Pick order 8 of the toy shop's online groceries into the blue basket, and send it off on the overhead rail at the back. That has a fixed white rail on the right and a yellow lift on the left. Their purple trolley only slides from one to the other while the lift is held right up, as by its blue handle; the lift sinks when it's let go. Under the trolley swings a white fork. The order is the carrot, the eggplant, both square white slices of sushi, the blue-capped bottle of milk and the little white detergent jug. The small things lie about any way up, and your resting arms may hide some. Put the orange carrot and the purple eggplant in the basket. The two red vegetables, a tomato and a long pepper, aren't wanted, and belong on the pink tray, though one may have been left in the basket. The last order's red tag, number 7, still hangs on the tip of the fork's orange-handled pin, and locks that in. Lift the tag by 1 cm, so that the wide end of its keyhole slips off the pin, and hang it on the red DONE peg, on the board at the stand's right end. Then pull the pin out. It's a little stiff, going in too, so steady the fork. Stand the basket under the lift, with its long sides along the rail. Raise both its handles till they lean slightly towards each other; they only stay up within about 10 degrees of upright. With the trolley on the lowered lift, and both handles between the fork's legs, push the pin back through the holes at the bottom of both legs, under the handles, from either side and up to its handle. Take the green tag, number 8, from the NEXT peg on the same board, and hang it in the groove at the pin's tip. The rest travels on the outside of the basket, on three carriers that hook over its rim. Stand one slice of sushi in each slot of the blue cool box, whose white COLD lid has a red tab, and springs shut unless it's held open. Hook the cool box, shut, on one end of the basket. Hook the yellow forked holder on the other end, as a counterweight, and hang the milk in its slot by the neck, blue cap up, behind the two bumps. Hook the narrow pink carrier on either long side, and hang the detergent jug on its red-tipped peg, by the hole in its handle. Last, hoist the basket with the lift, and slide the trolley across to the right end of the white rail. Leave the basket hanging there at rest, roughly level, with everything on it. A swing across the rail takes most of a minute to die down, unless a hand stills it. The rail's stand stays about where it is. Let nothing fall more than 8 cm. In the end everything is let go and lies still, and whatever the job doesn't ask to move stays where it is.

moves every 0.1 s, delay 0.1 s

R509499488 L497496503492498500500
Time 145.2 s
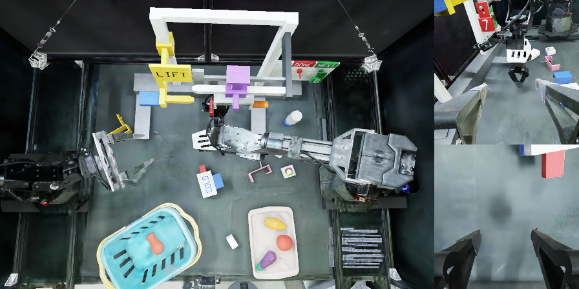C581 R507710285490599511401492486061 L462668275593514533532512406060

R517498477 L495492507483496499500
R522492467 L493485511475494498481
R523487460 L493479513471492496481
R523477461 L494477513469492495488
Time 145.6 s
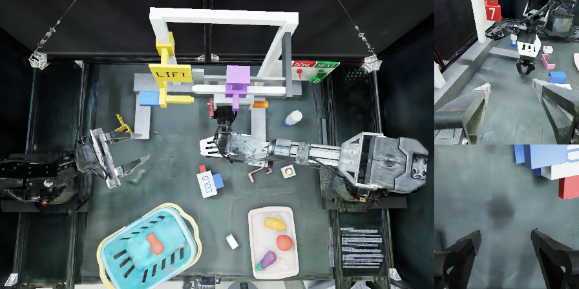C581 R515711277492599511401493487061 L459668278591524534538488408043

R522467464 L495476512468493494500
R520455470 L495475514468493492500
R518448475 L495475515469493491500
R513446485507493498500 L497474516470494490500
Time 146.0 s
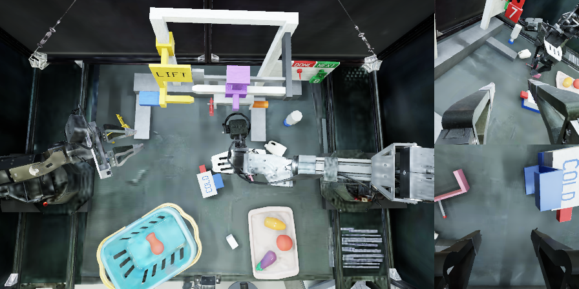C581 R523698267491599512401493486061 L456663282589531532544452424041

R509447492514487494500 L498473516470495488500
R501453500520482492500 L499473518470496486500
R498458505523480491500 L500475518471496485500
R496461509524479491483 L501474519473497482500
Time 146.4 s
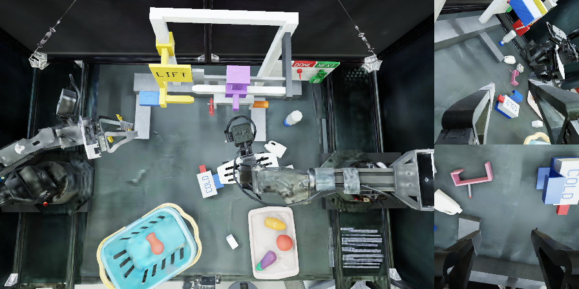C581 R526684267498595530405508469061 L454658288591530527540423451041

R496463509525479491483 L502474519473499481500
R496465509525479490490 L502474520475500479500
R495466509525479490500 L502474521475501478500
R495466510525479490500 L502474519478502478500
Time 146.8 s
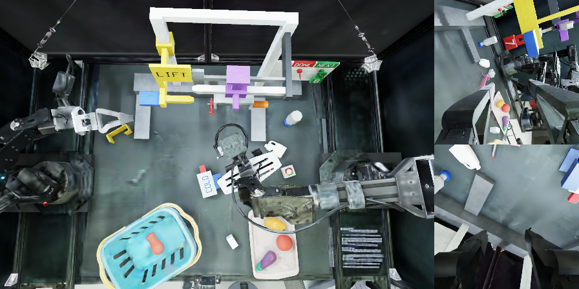C581 R526672271499583556419532451045 L454653294596517521521404481041

R494465509525479490500 L502474518480503478500
R494464509525479491500 L511479514487502484500
R495464508526479491500 L519484511494501489500
R497464509526479491500 L517487505499501494500
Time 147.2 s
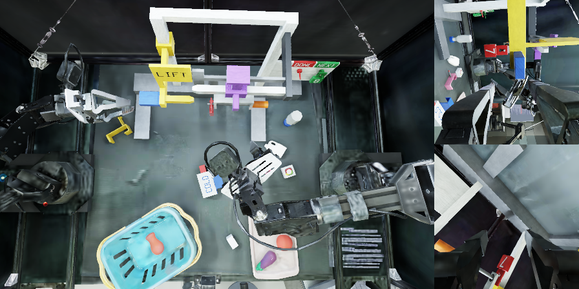C581 R525662275492564577439557446045 L456650300598503518503400501041

R498463509526479491500 L509489501501501496500
R498463509525479491500 L503489501502500497500
R498464508525479491500 L502489501503500498500
R498464507525479491500 L502489500503500498500
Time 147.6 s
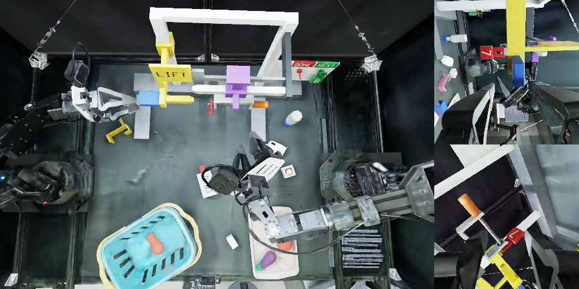C581 R524651279478541589462580454045 L458650300598502518502400502041

R498464507525479491500 L502489500503501498500
R497464507525479491500 L502489499503501497500
R497464506525478491500 L502488499503501497500
R498464506525478491500 L502489499503501497500
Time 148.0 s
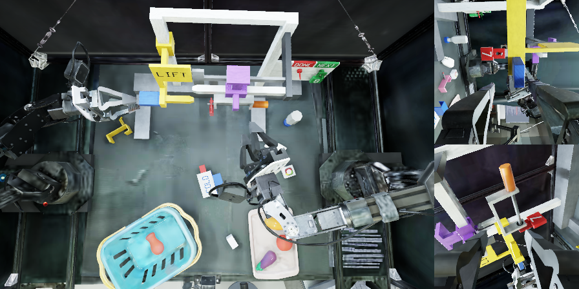C581 R523640282459519589484595473045 L458649300598502518502400502041

R498465508525479491500 L502489499502501497500
R499469508522482492500 L502490499502501498500
R499473507519484493500 L502490499502501498500
R499483503512490497500 L502489499503501497500
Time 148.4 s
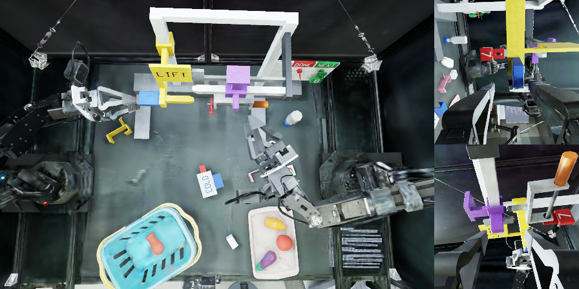C581 R522629285440502580499600497045 L458649300598502518502400502041

R499491501506496499500 L502489499502501497500
R499496499 L502490499502501498500
R499497498 L502490499502501498500
R499497498 L502490499502501498500
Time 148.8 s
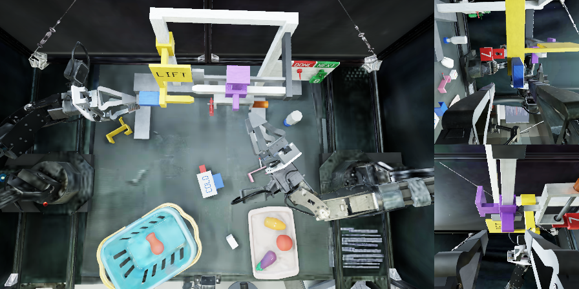C581 R522628285437499578501600501045 L458649300598502519502400501041

R499498498 L501490499502501498500
R500497499 L502490499502501498500
R500498499 L502489499502501497500
R499498499 L501490500502501497500
R499498499 L502489499502501497500
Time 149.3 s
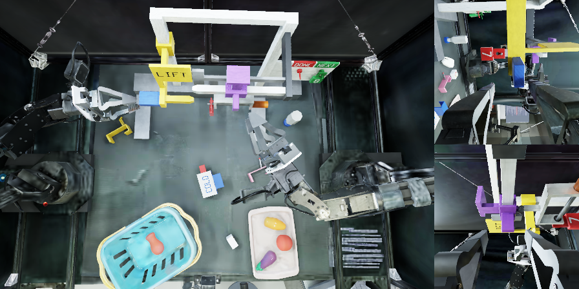C581 R522628285437499578501600501045 L458649300598502518502400502041

R500497499 L502489500503501498500
R499498498 L502491500502501498500
R499498499 L501490500502500498500
R500498499 L501490500502500498500
R500497499 L501490500502500498500
R499498499 L502489499502501497500
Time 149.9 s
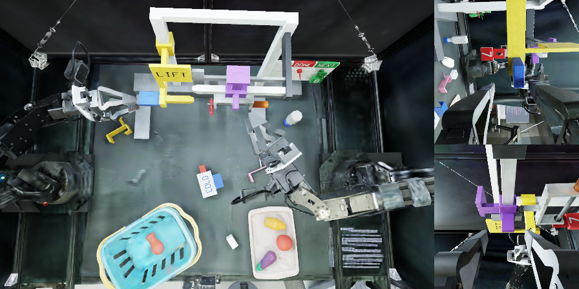C581 R522628285437499578501600502045 L458650300598503518502400502041

R499498499 L501489499502501497500
R499498498 L501489499502501497500
R499497499 L502490499502501498500
R499498499 L502490499502501498500
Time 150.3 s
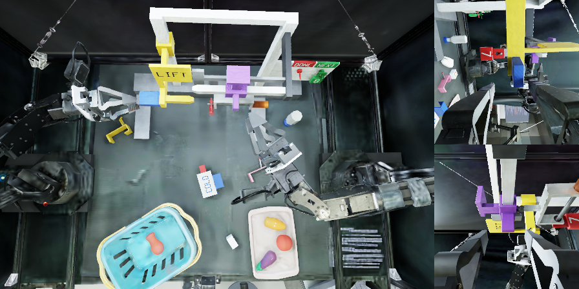C581 R522628285437499578501600502045 L458649300598502518502400502041

R500498499 L502490499502501498500
R499498498 L501490499502501498500
R499498498 L501490499502501497500
R499498499 L502489499503501497500
R500497499 L502489499503501497500
R499498499 L501491499502501498500
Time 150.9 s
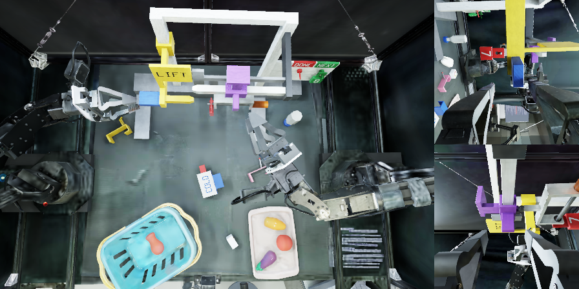C581 R522628285437499578501600502045 L458649300598502518502400501041

R499498499 L501491499
R495498503 L507490501502500498500
R492497509 L512490501502500498500
R489498513 L516490501502501498500
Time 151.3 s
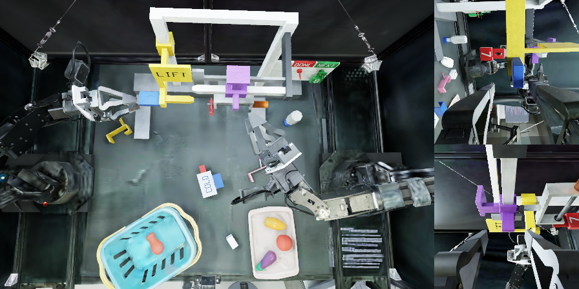C581 R522628286437499577501600502045 L460650300598502519502400502041

R487497514 L518489501502501497500
R486495512 L517488502503501497500
R487494511 L515489501503501497500
R489494509500500503500 L512489501502501497500
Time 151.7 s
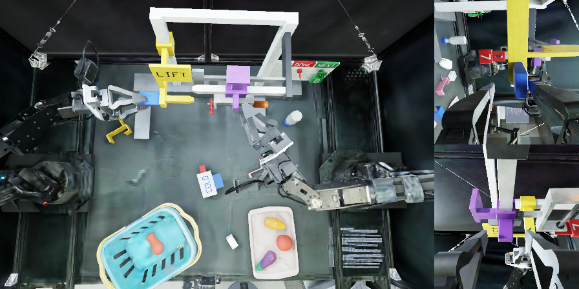C581 R518629291437500578502600502045 L465650301598502518502400501041

R492494505500500503500 L508488501502500497500
R493493504500500503500 L508488500502501497500
R492495504 L509488501503501497500
R491495505 L510489500503501497500
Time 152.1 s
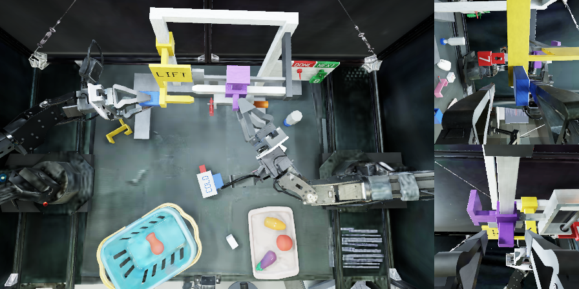C581 R517628293437499577502600502045 L467650302598502518502400502041

R491495506 L510489500503501497500
R493494505 L507489500502500498500
R494495502 L504488500502500498500
R495495501 L503488499502501497500
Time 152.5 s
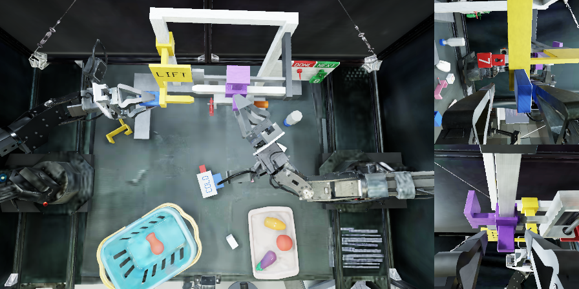C581 R515628295437499578502600502045 L469650302598503519502400502041

R496495500 L503487498502501497500
R497494500 L502488499502501497500
R497494500 L502488499502501497500
R497494500 L502488498502501497500
R497494500 L503487499502501497500
R497494500 L502488499502501497500
R498495500 L502488499502501497500
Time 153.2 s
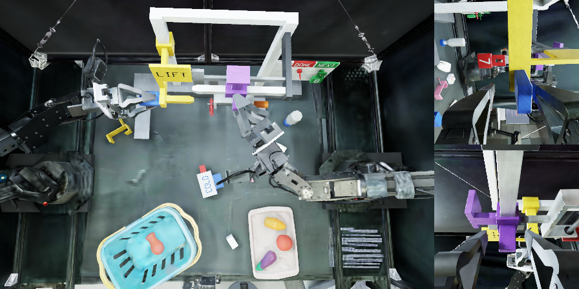C581 R515628295437499577501600502045 L469650302598502518502400502041

R497497500 L502488499502501497500
R498496500 L502488499502501497500
R498497500 L502488499502501497500
R498497500 L502488499502501497500
R498497500 L502491498
R497497499 L502492499
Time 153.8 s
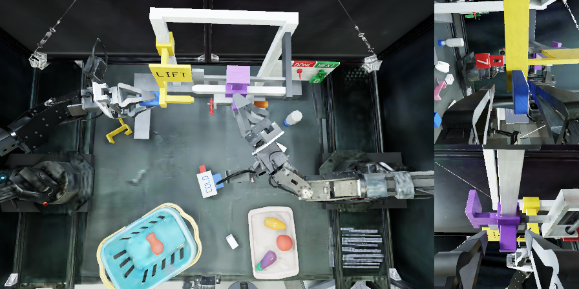C581 R515628295437499577501600502045 L469649302598501518501400501041

R498497500 L502491499
R498497500 L501492499
R498498500 L501493499
R498497500 L501493499
R498496500 L501492498
R498497500 L501493498
R498496500 L501492499
R498498500 L501492499
R498497500 L501493499
R498496500 L501492499
R498497500 L501493498
R498498500 L501493498
R498498500 L501493499
R498497500 L501493498
R498497500 L501493499
R498497500 L501492499
R498498500 L501493499
R498497500 L501493499
R498498500 L501493499
R499497500 L501493498
R499498500 L501492499
R499498500 L501494499
R499498500 L501494499
R499497500 L501493498
L501494498
L501494498
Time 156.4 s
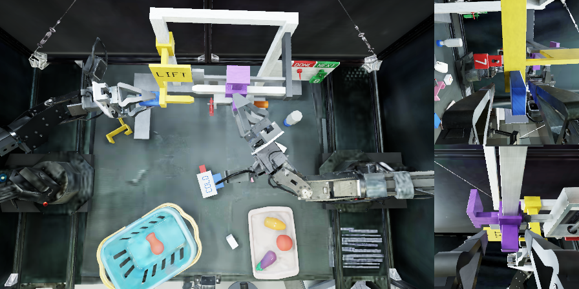C581 R515627295437498578500600502045 L469648302598501518501400501041

L501494498
L501494498
L501494499
L501494499
L500495499
L500496499
R501500500500499500460 L500496498501500499460
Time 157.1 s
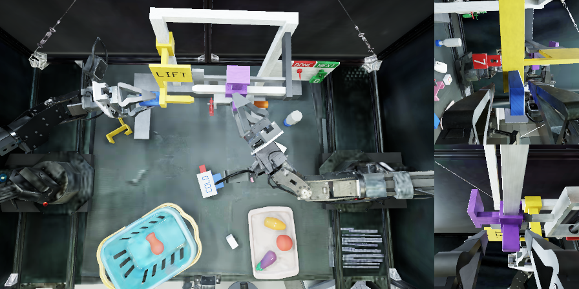C581 R514627295437498578500600502045 L470648302598501518500400501041

R501500500500499500460 L500496499501500499460
R501500500500500500469 L500496499501500499472
R502499501500500500480 L500499499501501500486
R501500501500500500480 L500499499501500500486
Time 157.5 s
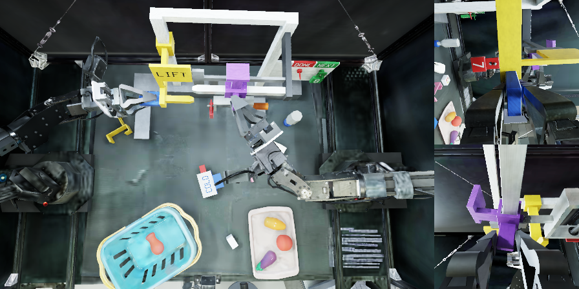C581 R514627294436499577500600502021 L470647302598500518499400501014

R502500501500500500480 L500499499501500500486
hold
R502499501
R502500501
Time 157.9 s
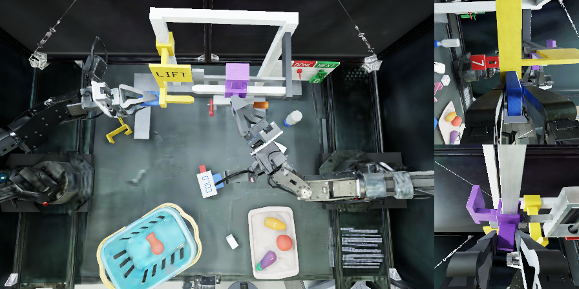C581 R514627294436499577499600501020 L470647302598500518499400501014

hold
R502499501
R502500501
R502500501
hold
hold
R502499501
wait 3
L500494499
L500488499
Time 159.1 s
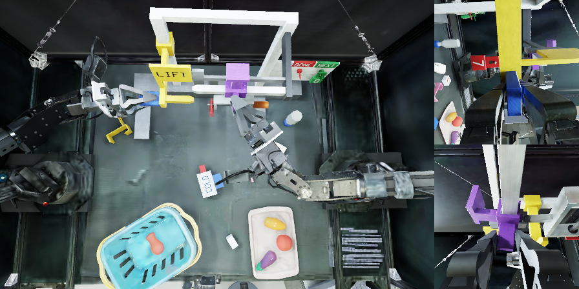C581 R514627294436499577500600501020 L470647302598500518500400500014

L500483500
L500482499
L500481499
L500480500
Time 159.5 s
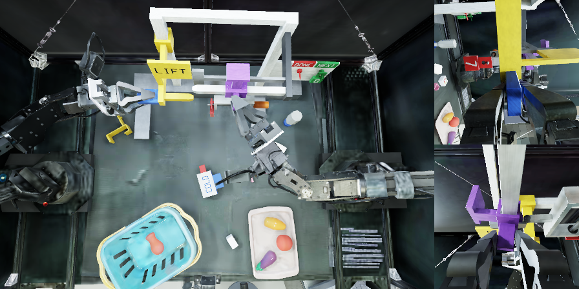C581 R514627294436499577500600501020 L470641302598500518500400500014

L500481499
L500481500
L500482499
L500481500
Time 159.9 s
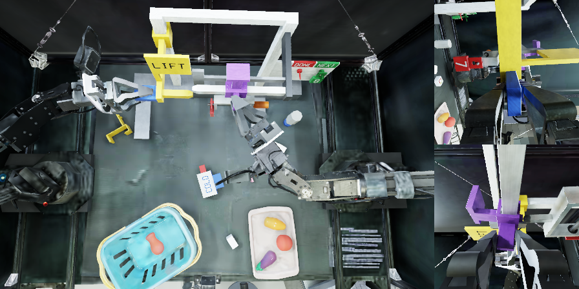C581 R514627294436499577500600501020 L470636302598500518500400500014

L500483500
L500484499
L500484499
L500484500
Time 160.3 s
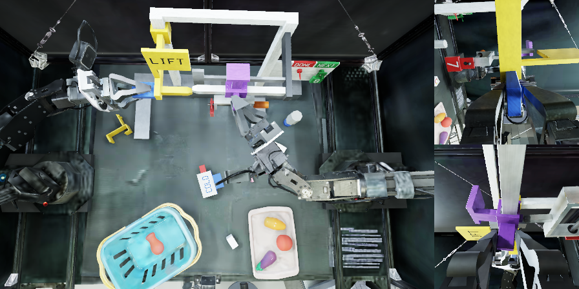C581 R514627294436499577500600501020 L470631302598500518500400500014

L500484499
L500485499
L501489499
L501490500
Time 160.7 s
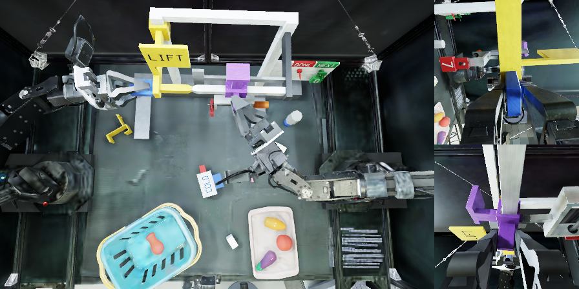C581 R514627294436499577500600501020 L470629302598501518501400500014

L500490500
L500490500
L500490499
L501491500
L501491500
L500490499
L500490500
L500490500
L500489499
L500490500
L500490499
L500490499
L501490500
L500490500
R499499500 L500490500
R497499500 L500490500
R493500500 L500490499
R488500500 L500490499
R481499500 L500490499
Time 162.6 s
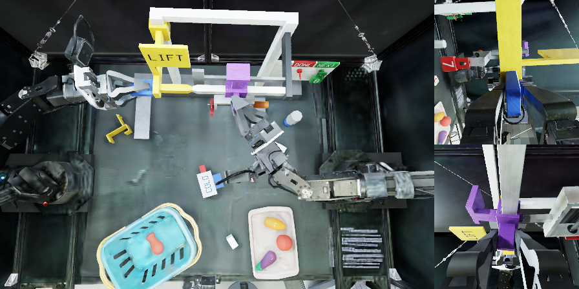C581 R514627294436499577500600501020 L470629302598502518502400500014

R477499500 L500490500
R472499501 L501490500
R468498501 L500490500
R465498501 L500490499
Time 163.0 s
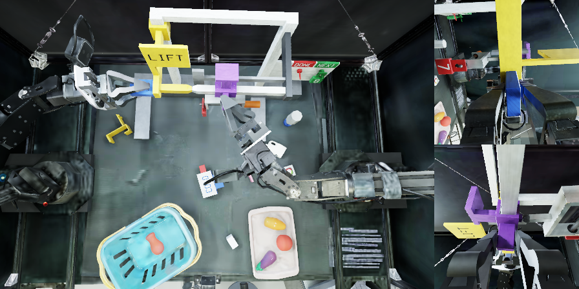C581 R508627295437499577500600501020 L470629302598502518502400500014

R465498500 L501491500
R465498501 L501491500
R466497501 L501491499
R466497500 L501491499
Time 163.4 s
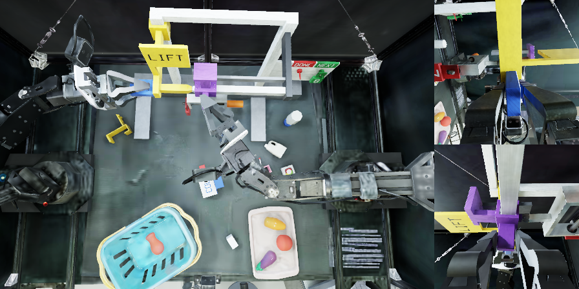C581 R497628295437499577500600501020 L470629302598502518502400500014

R470497500 L500490500
R476496501 L500491500
R480496501 L500490500
R482496500 L500490499
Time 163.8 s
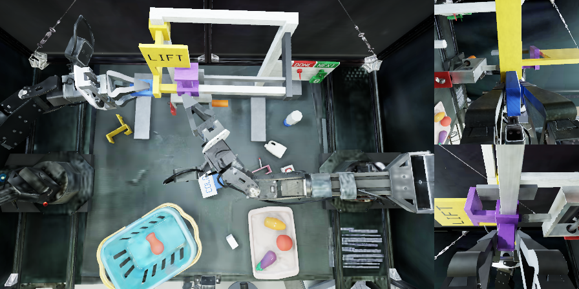C581 R488628295437499577500600501020 L470629302598502518502400500014

R484497500 L500490499
R487496500 L500490500
R487497500 L500490500
R487497500 L500490500
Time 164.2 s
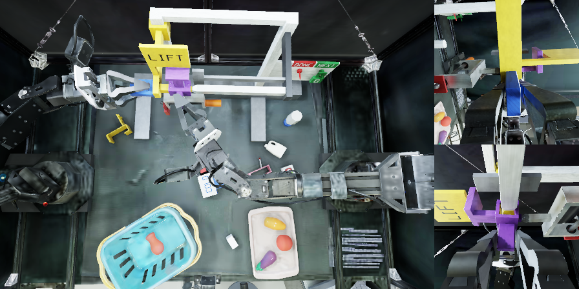C581 R485628295437499577500600501020 L470629302598502518502400500014

R488496500 L500490500
R489497500 L500490500
R490496499 L500491500
R493496499 L500491500
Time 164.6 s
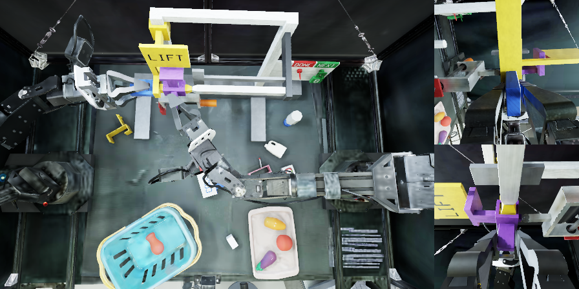C581 R482628295437499577500600501020 L470629302598502518502400500014

R495496500 L500492499
R495497499 L501491499
R496496500 L500491500
R496496500 L500492500
R495497499 L500491500
R495497499 L500492499
R495497499 L500492500
R496496499 L500492500
R496497500 L500492500
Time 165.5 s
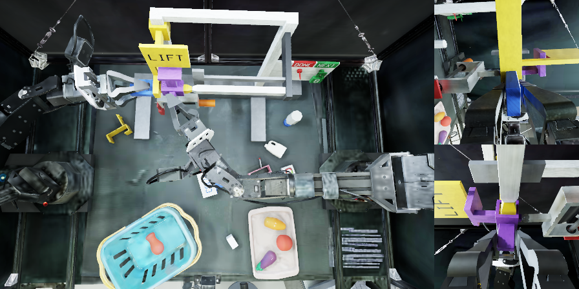C581 R482628295437499577500600501020 L470629302598502518502400500014

R497496500 L500492500
R497497500 L501491499
R498496500 L500492500
R497496499 L500492499
R498497500 L500493499
R499496500 L501492499
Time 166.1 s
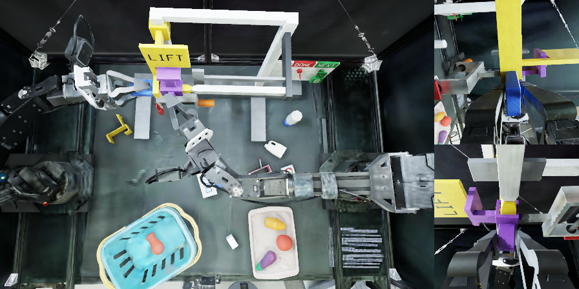C581 R481628295436499577500600501020 L470629302598502518502400500014

R499496500 L500492500
R498496499 L500493500
R499497500 L500493500
R499497499 L501493499
R498497499 L500492500
R499497500 L500492500
R499497500 L500493499
R499497500 L500492500
R498497499 L500492499
R499495499 L500492500
R499496500 L501493499
R499496499 L500492499
R499497499 L500493500
R499497499 L500492500
R499497500 L500492500
R499497500 L500492499
R500496500500500501525 L500492499
R499498500500500501525 L500493500
R500499500500500501520 L500493500
R500504497 L500492500
R499506496 L500492499
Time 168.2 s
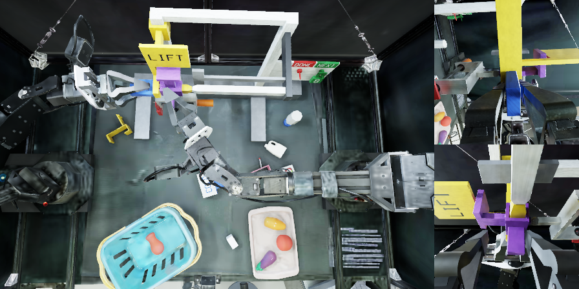C581 R481625296437497577499600503043 L470629302598502518502400500014

R499506496 L500493500
R499506496 L500492500
R499506495 L500493500
R499506496 L501493499
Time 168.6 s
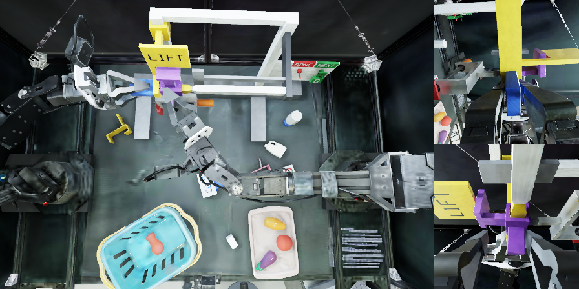C581 R481625296437497577499600503043 L470629302598502518502400500014

R500505496 L500492500
R499506496 L500493500
R500505497 L500493500
R499506496 L500493500
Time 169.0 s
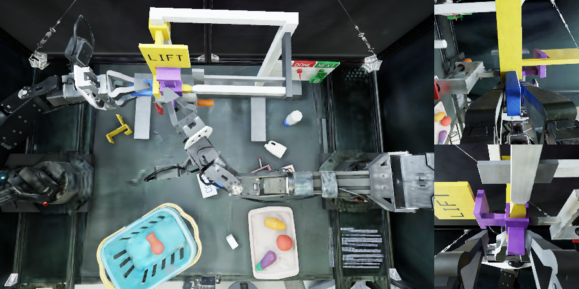C581 R481625296437497578498600502043 L470629302598502518502400500014

R500505497 L500492500
R500505497 L500492500
R499505496 L501493499
R499506496 L500493500
R499506496 L501492499
R499506496 L500492499
R499506496 L500492500
R499505496 L500493500
R504506491 L500493500
R509505484 L500492500
R516506476 L500492499
R519505468 L500492499
R521517464495493492500 L500492500
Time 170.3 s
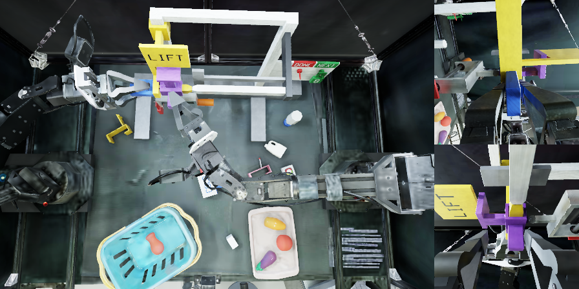C581 R486625292438497578498600502043 L470629302598502518502400500014

R521529463492487484500 L500492499
R517539468489483477505 L500498500
R512546472488480474505 L500505501
R510550474486479473507 L500510501
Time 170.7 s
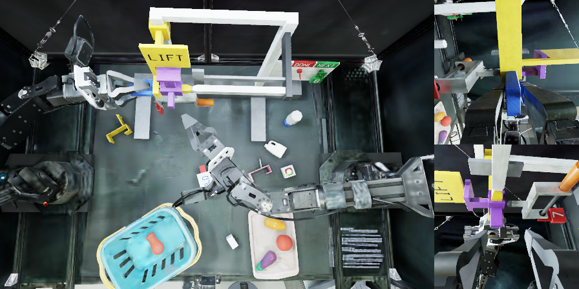C581 R491634282428519566521598495047 L470629302598501518502400499014

R510550477486480473500 L499516502
R511551479485481474500 L500520502
R511551479484481474500 L500523502
R512550478484481474500 L500527501498499502490
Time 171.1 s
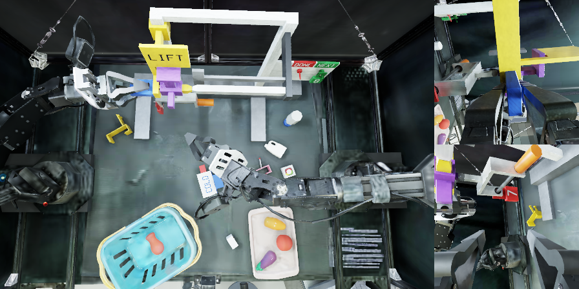C581 R494649276426551544554584493051 L470629302598496518497400497014

R512550478484482474500 L500532501497499504490
R511548477483483475500 L500535501497500505490
R509547476483483474500 L500539502497500506490
R509549476483483473500 L500543501497500506490
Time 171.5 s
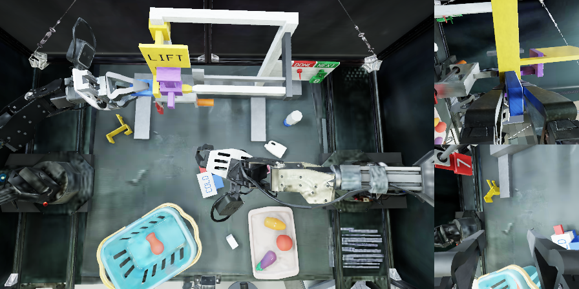C581 R499664271440578520579561497051 L470629302598493518493400497014

R509548475483482473500 L500546501497500508490
R510548476484482473500 L500549502497500509490
R511547476484482473500 L500549501497500509490
R511547476485482473500 L500550501497500509490
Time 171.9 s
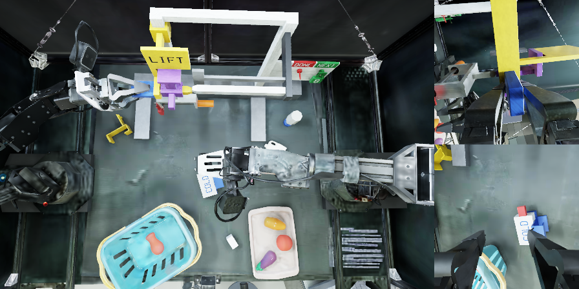C581 R503679265468594496594533509051 L470632302598491518492400496014

R512546476485482473500 L500551502496499509490
R511541478487484476500 L500547502496499509534
R510535481488485479500 L500542501496500509534
R506522486492491487500 L499539500497500509527
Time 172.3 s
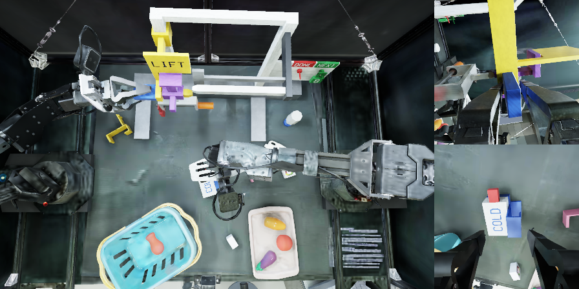C581 R506693259498598480597507525051 L470635303598491518491400496040

R504512491495496493500 L499539499497500510507
R502506493497498498500 L499538499496500509500
R501505494497498499500 L498538500496500509500
R501505493497499499500 L499538499497500509500
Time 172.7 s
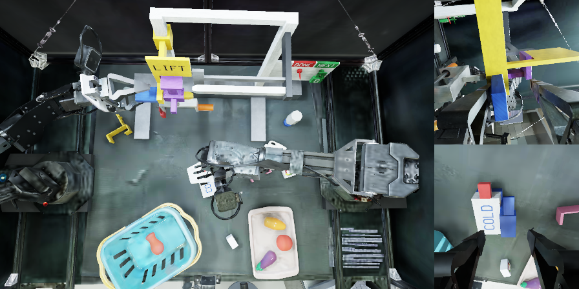C581 R507694258504597478596502527051 L470635303598491518492400496047

R501505493497499499500 L499537499497500509500
R501505494 L499538498496500509500
R501505494 L498537499496500509500
R501505493 L498537499496500509500
R501505494 L498537499496500509500
R501505494 L498537499496500509500
R501505494 L498537499496500509500
R501505494 L499537499496500509500
R501505494 L498537499496500509500
R501505494 L498537499496500509500
R502505494 L498537499496500509500
R502505493 L499537499496500509500
R500500500500500500500 L500500500500500500500
hold
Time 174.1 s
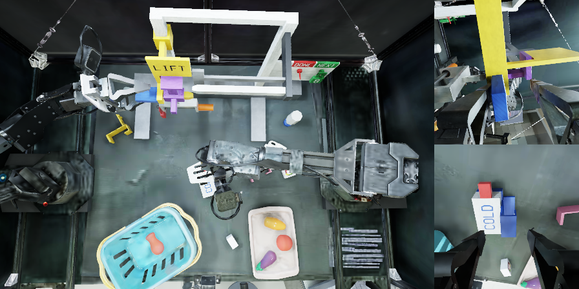C581 R507694258504597478596502527051 L470635303598490519491400496047

L500505500
R501501496 L500517500499500504500
R501501494 L500522499498500506500
R501502495 L500524500498500506500
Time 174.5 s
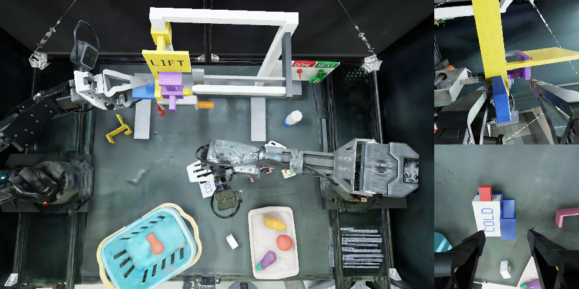C581 R507694259503598479596503527051 L470630303597486519486401494047

R501502496 L500525500498500507500
R501502497 L500525499498500507500
R501502497 L501526500498500507500
R501502496 L501526499499501507500
